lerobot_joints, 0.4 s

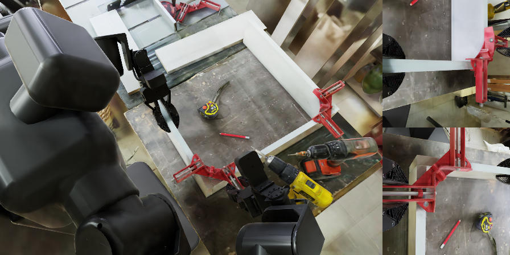R joints 48 -70 -31 -143 -18 37 56, 269 -247 147, 9 49 -87, 99 -15 2, 29. L joints 5 37 -24 -133 -15 32 -76, 251 33 103, -12 -72 -69, -99 16 0, 19. Camera 52 -307 950, 27 32 -91, 77 -64 0
{"right_j1.pos": 47.9, "right_j2.pos": -70.1, "right_j3.pos": -31.0, "right_j4.pos": -142.8, "right_j5.pos": -18.0, "right_j6.pos": 37.3, "right_j7.pos": 55.7, "right_grip.pos": 27, "left_j1.pos": 5.0, "left_j2.pos": 36.9, "left_j3.pos": -23.9, "left_j4.pos": -132.7, "left_j5.pos": -14.9, "left_j6.pos": 32.3, "left_j7.pos": -75.6, "left_grip.pos": 18}

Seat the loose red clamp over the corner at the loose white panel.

{"right_j1.pos": 47.7, "right_j2.pos": -71.0, "right_j3.pos": -31.9, "right_j4.pos": -144.8, "right_j5.pos": -18.7, "right_j6.pos": 42.0, "right_j7.pos": 56.0, "right_grip.pos": 0, "left_j1.pos": 5.0, "left_j2.pos": 36.8, "left_j3.pos": -24.2, "left_j4.pos": -132.6, "left_j5.pos": -15.1, "left_j6.pos": 32.5, "left_j7.pos": -75.5, "left_grip.pos": 0}
